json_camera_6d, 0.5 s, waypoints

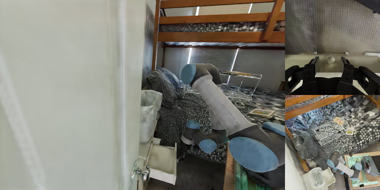R 273 449 827, -17 91 37, -28 32 -91, 45. Camera 500, 3 -94 -34
{"arm": {"position": [0.273, 0.449, 0.827], "rotation": [0.946, 0.257, -0.197, -0.276, 0.321, -0.906], "gripper": 0.045}}

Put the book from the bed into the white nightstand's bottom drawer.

{"arm": {"position": [0.283, 0.285, 0.802], "rotation": [0.965, 0.230, -0.128, -0.223, 0.453, -0.863], "gripper": 0.052}}
